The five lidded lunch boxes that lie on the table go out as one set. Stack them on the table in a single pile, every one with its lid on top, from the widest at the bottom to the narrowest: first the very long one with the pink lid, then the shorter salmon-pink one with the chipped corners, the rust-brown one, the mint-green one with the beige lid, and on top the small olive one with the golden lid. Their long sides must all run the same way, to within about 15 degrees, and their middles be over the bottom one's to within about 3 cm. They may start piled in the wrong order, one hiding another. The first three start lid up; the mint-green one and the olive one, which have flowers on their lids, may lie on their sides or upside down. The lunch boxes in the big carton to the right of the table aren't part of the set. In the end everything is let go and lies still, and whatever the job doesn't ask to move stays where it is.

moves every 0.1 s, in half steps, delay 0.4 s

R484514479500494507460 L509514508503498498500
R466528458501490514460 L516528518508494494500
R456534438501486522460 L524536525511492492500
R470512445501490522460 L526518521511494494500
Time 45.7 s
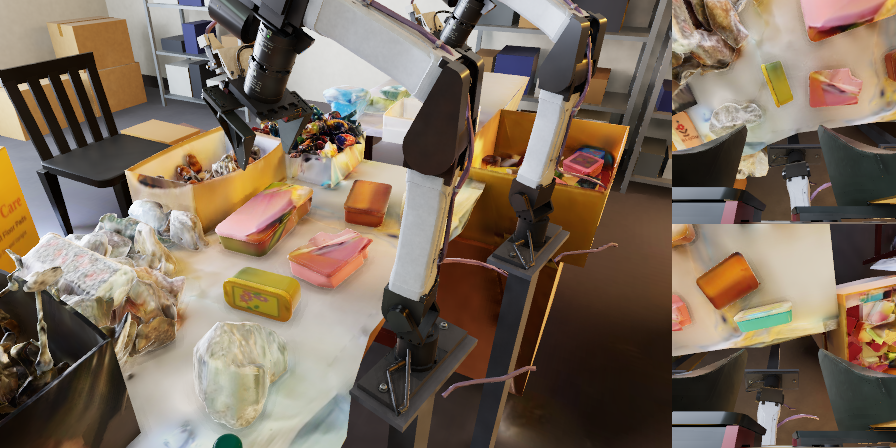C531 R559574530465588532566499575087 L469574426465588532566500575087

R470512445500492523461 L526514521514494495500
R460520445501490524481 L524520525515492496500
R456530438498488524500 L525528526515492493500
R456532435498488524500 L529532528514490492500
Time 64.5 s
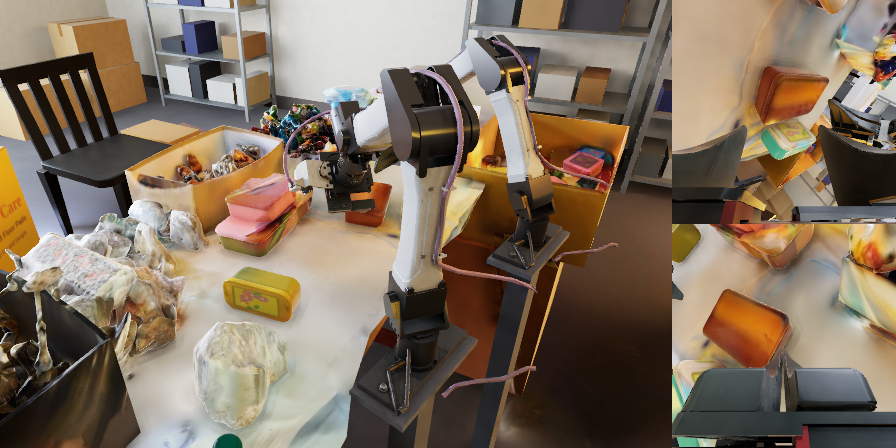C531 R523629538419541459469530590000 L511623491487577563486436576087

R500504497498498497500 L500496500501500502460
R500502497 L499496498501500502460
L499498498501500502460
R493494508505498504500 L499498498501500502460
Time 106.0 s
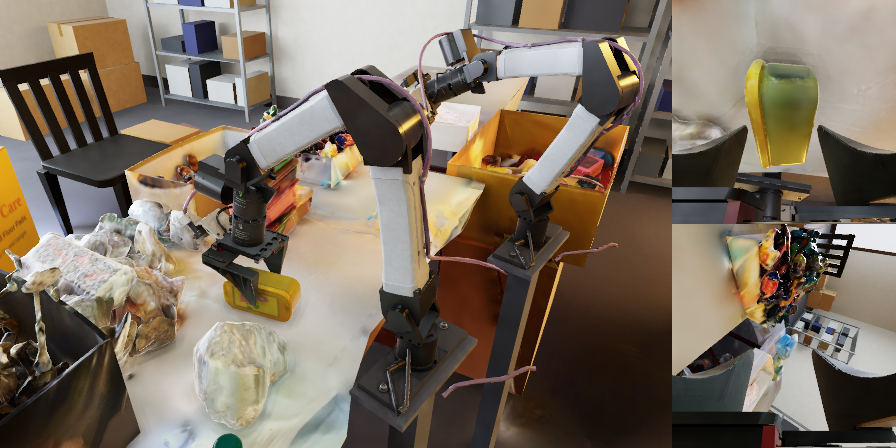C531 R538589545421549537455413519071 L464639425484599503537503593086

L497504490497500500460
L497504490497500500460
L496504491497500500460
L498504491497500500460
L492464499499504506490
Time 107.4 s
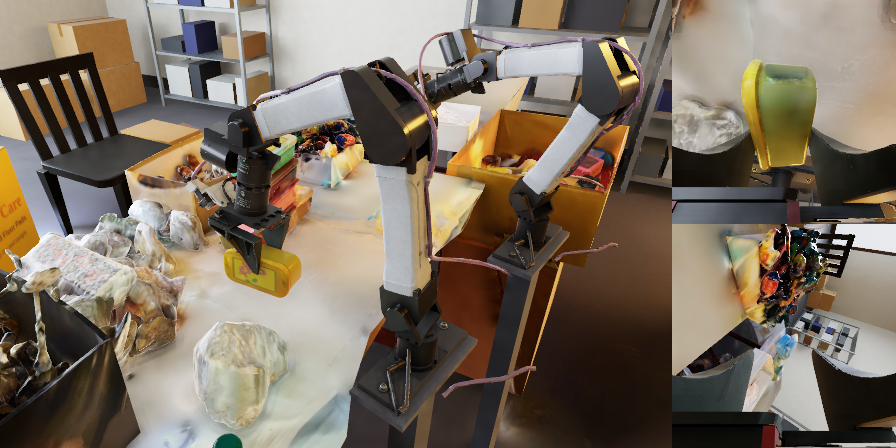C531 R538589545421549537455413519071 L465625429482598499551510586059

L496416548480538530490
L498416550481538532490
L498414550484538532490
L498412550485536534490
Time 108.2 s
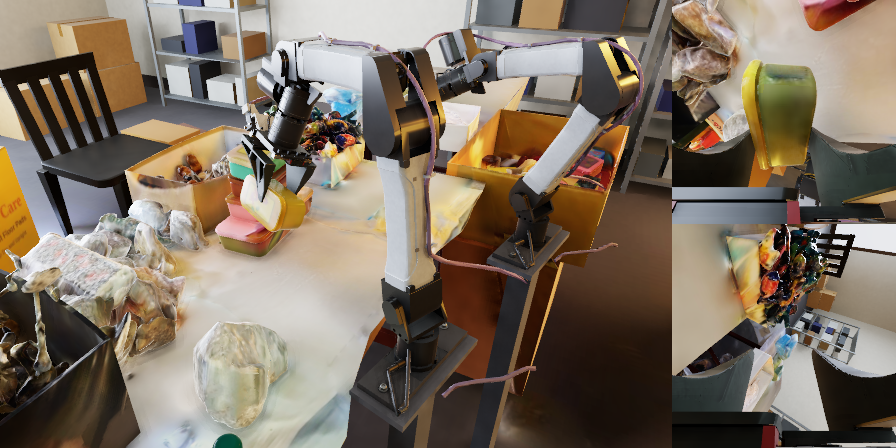C531 R538589545421549537455413519071 L470601446460591495577537553059

L493414550489536538490
L492414552489538538490
L487418555492536539490
L482420562493536540490
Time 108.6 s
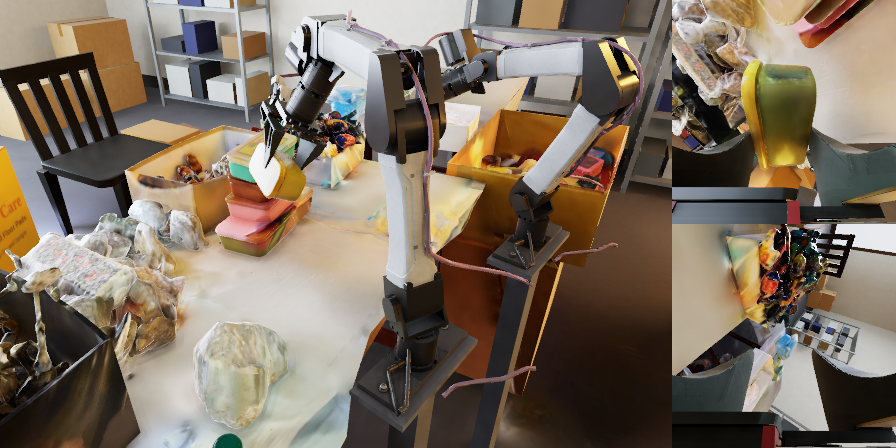C531 R538589545421549537455413519071 L472590455447585500579550534059

L476428561495536539490
L472432559492538539490
L469438551492538539490
L468446547489538538490
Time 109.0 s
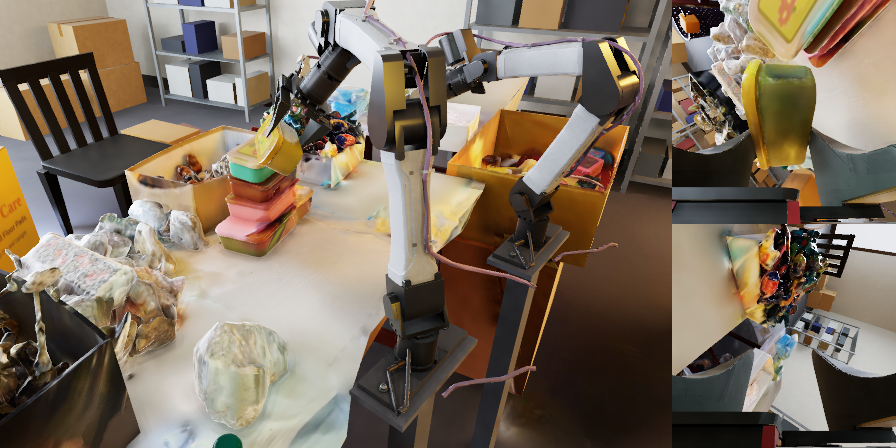C531 R538589545421549537455413519071 L472581465435576509576563517059

L463464541487536535490
L458466537490536533490
L456464538494538535490
L460464533496536531490
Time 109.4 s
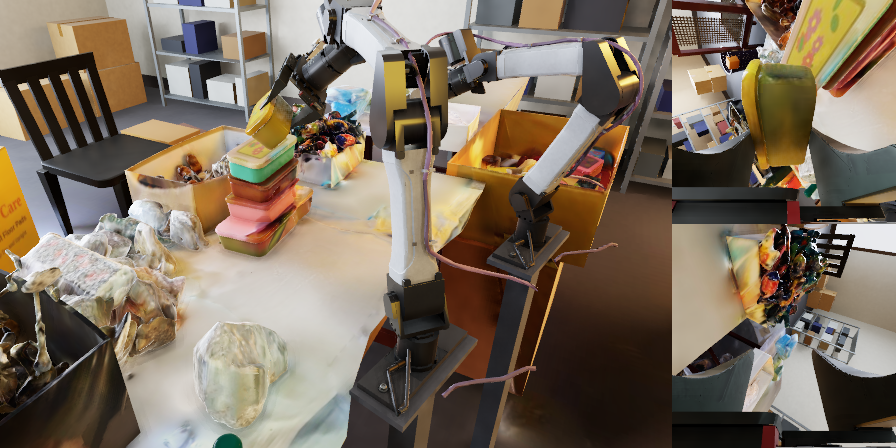C531 R538589545421549537455413519071 L467574479426563525566575505059

L471462512494528525490
L484474505495522519490
L491478504498516514490
L492482503501512512490
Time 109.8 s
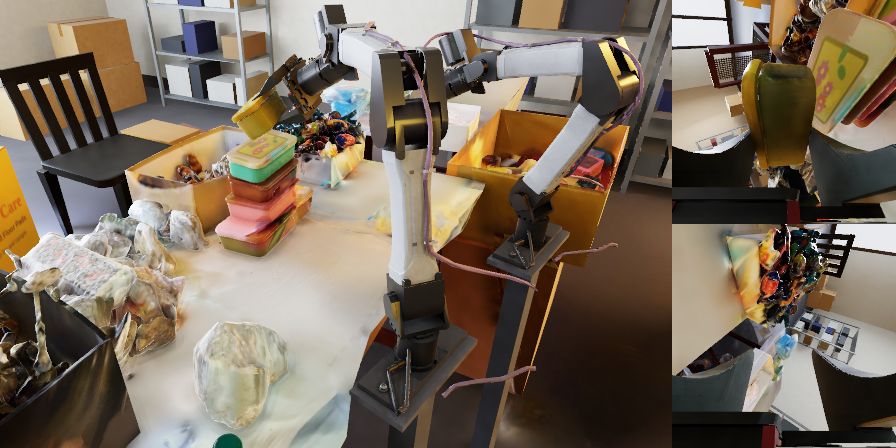C531 R538589545421549537455413519071 L461575491423551539553585493059

L491480502504510509490
L490482497504508509490
L491482494505506506490
L494480495505504506490
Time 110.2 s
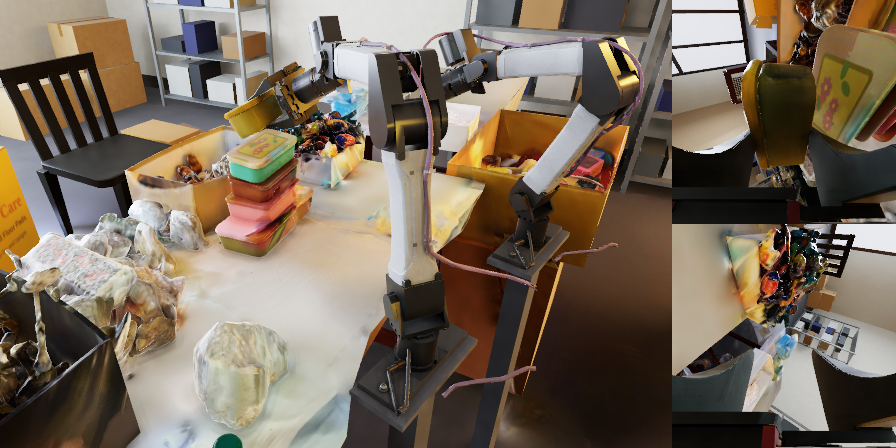C531 R538589545421549537455413519071 L458578496425547546545588484059

L492478496505504506490
L490478497505504506490
L492480496505504506490
L492480493505502504490
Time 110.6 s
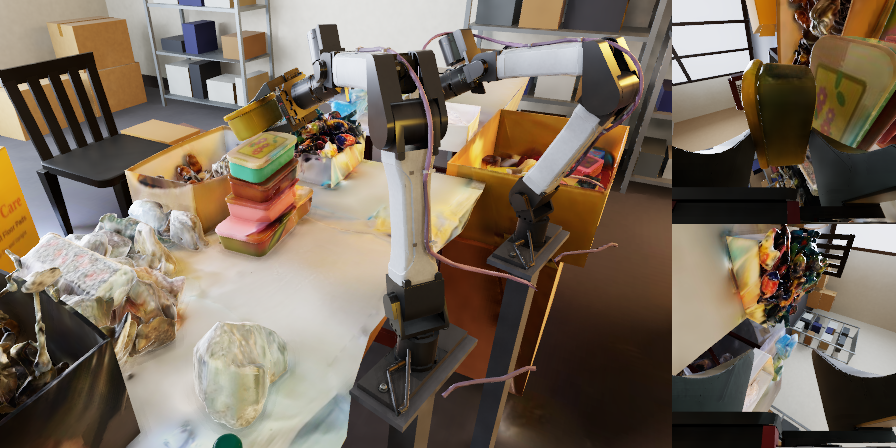C531 R538589545421549537455413519071 L457580498426545550542589481059

L493480490
L494476489505500504490
L493476488505498504490
L493476488505498504490
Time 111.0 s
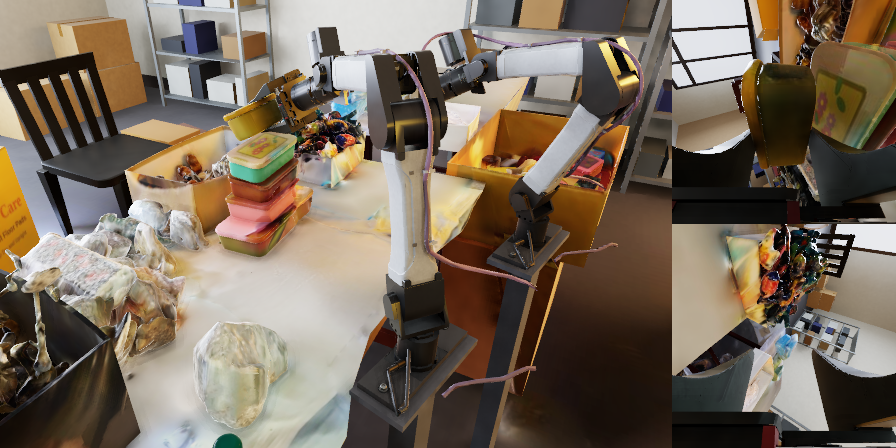C531 R538589545421549537455413519071 L457581499426544552540590481059

L493472488505498504490
L493472488505498504490
L493472488505498504490
L493472488505498504490
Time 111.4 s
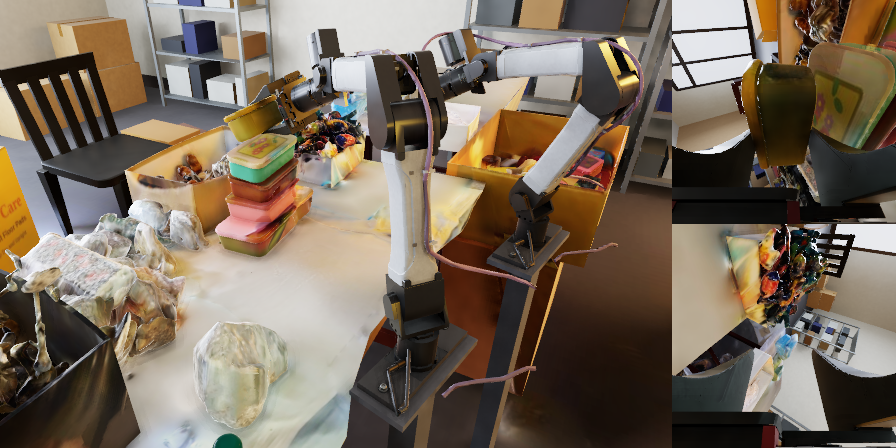C531 R538589545421549537455413519071 L457581499427544552540590480059

L493472488505498504490
L494474489505498504490
L496474491505498504490
L500474493505500504490
L500476493507500502490
L501476494507500502490
L501478494507500502490
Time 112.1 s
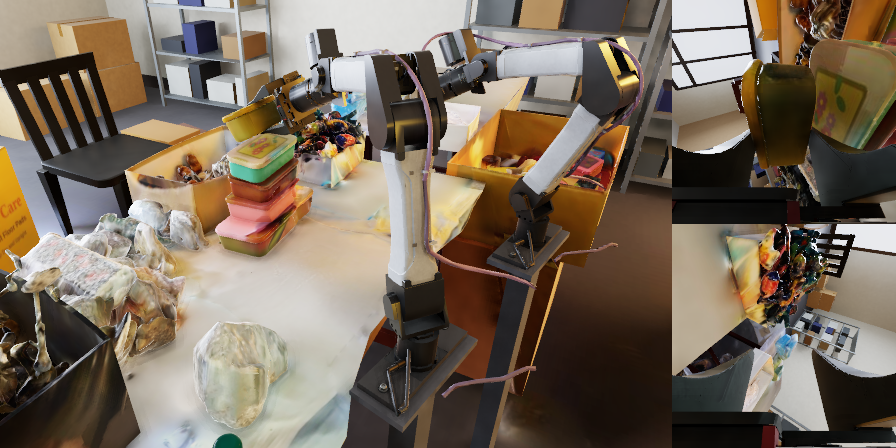C531 R538589545421549537455413519071 L456581499426544551540590480059

L501480494
L501482494
L502484493
L502484493
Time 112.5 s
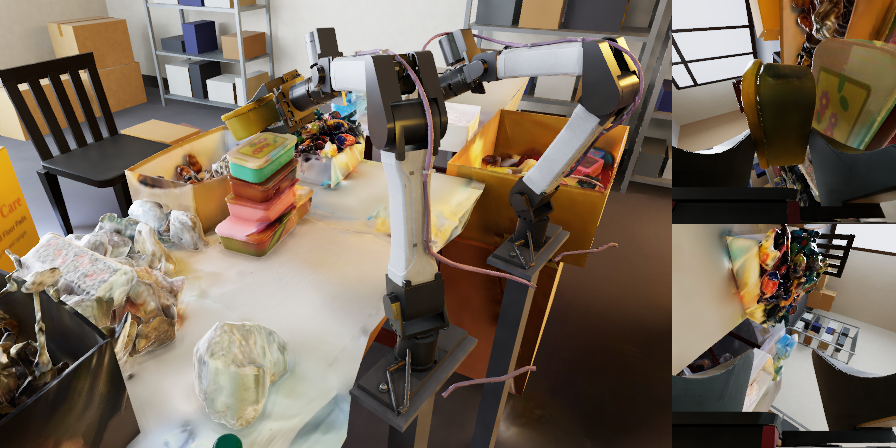C531 R538589545421549537455413519071 L456580499426543552539590481059

L502482493
L501482494
L501482494
L501482494
L501482494
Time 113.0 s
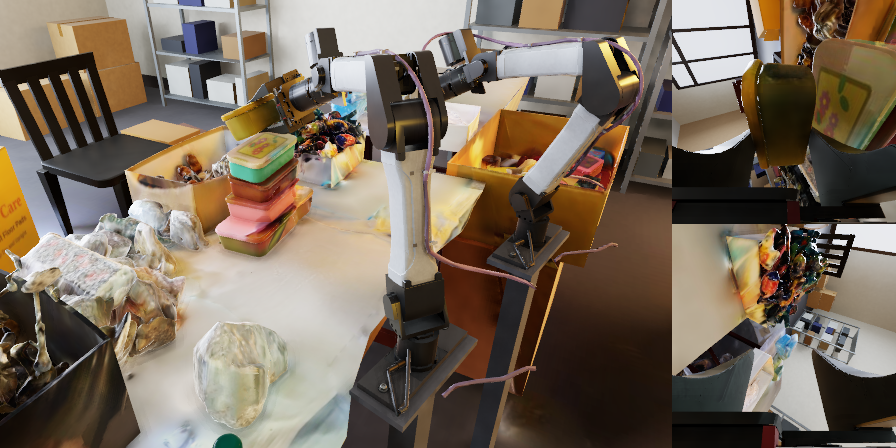C531 R538589545421549537455413519071 L456581499426543552539590481059

L508494494510496503490
L514506495514494505490
L514516495510494503490
L512524496503494500490
L512522499
L511516502
L508516504
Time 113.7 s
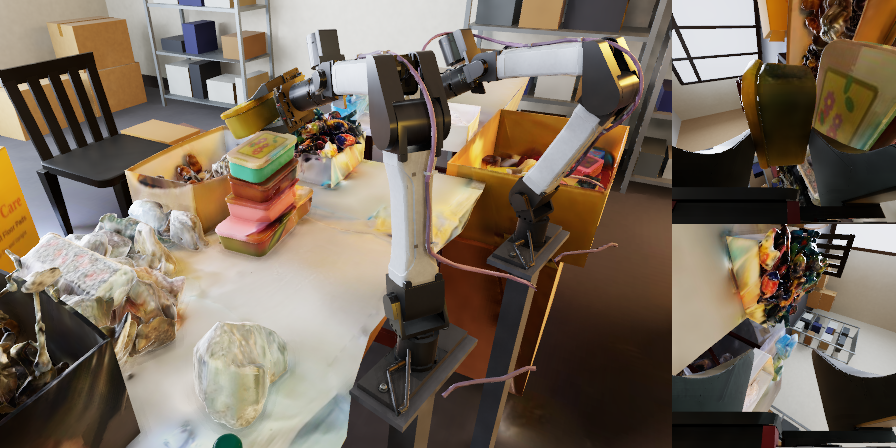C531 R538589545421549537455413519071 L456580498425538553537592487059

L506516505500500500490
L502516506
L499520506496502498490
L502518506
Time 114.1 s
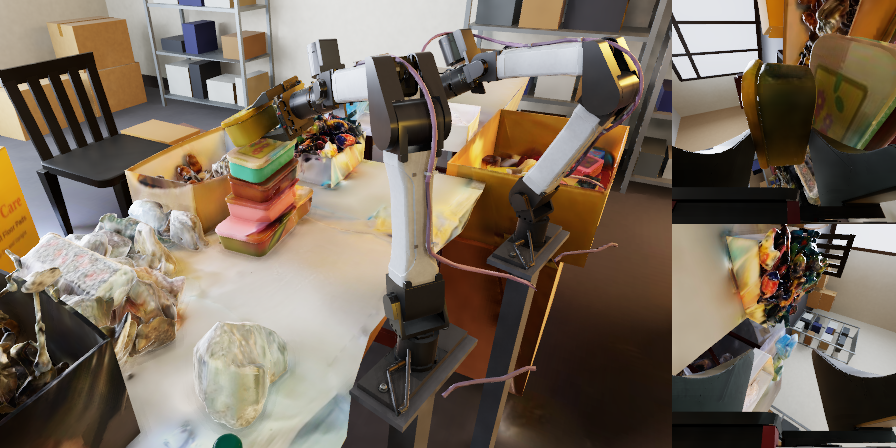C531 R538589545421549537455413519071 L455583497424538552537592487059

L506518508
L506518508
L505516506
L505516506
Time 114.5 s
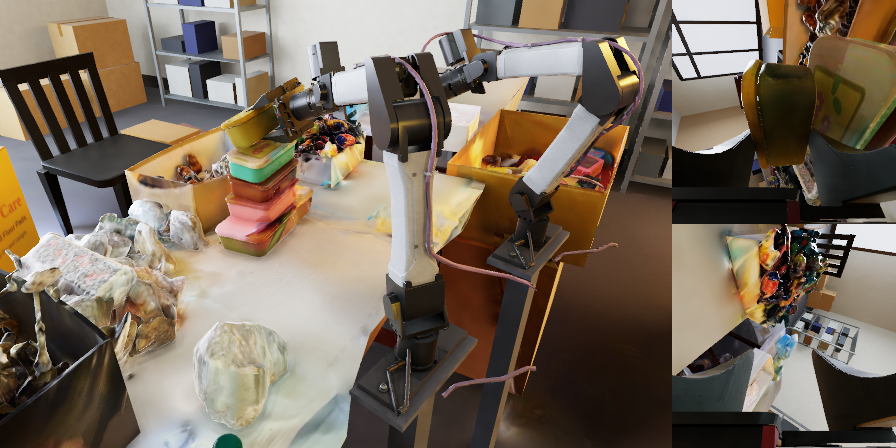C531 R538589545421549537455413519071 L455584497423537552537592488059

L505516506
L505516506
L505516506
L505516506
L503514508
L503514508
L503514508
L503512508
L503512508
L503512508
L503512508
L502512506
L502512506
L501512504
L501512504
L501512504
L501512504
L500512503
L500512503
L500512503
L500512503497500500514
L500512503497500500514
L500510503499500498512
L498508501
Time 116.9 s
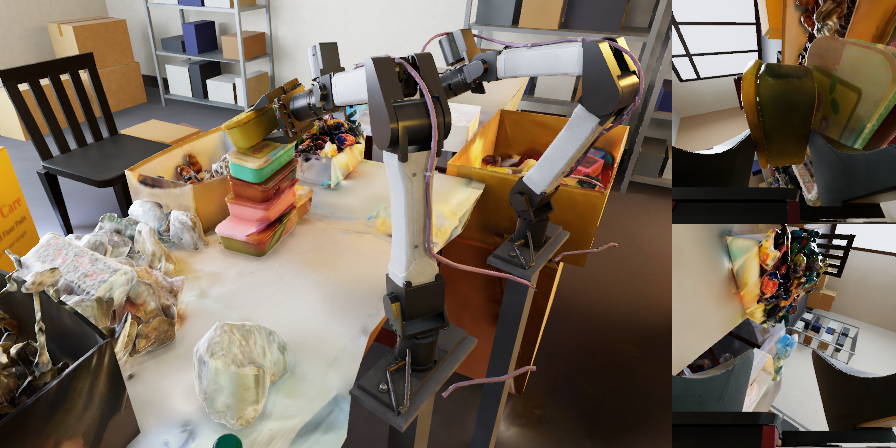C531 R538589545421549537455413519071 L456584497424538553537592488059

L498506501
L500504500
L501504502
L501504502
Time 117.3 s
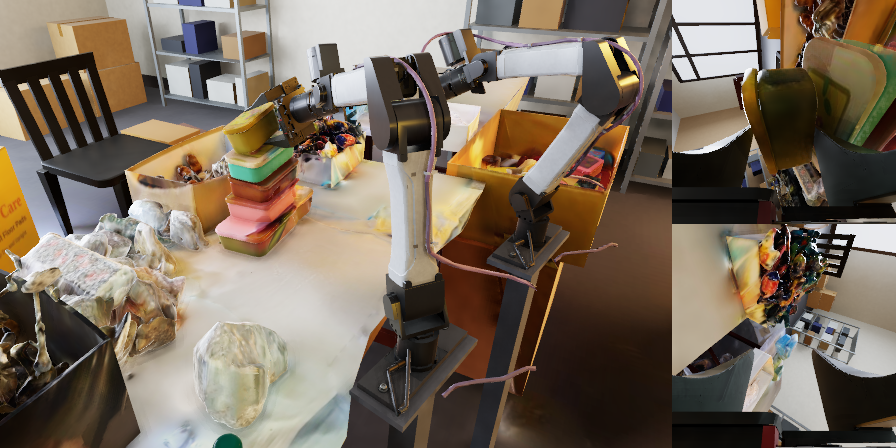C531 R538589545421549537455413519071 L455585498424538552537592487072

L500504500
L498504501
L510502497
L521498491
L532494486
L541486481
L549474475
L551464471
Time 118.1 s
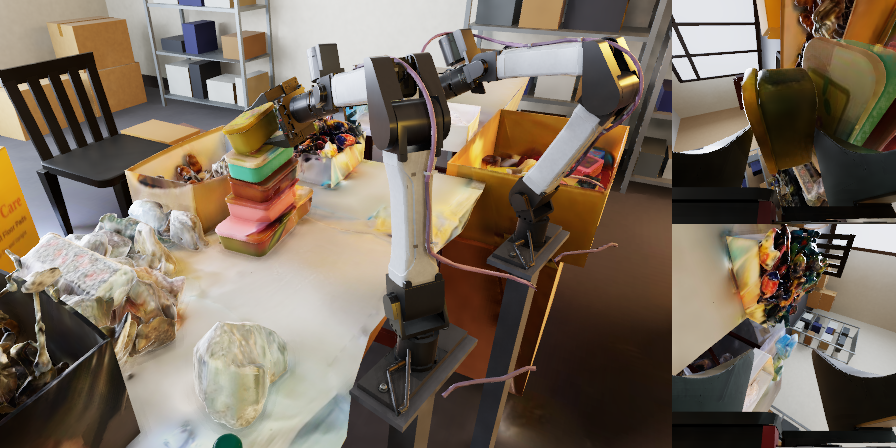C531 R538589545421549537455413519071 L456586498424538552537592487072

L555452466507496502500
L558442461510494503500
L556436442510492503500
L551440428510492503500
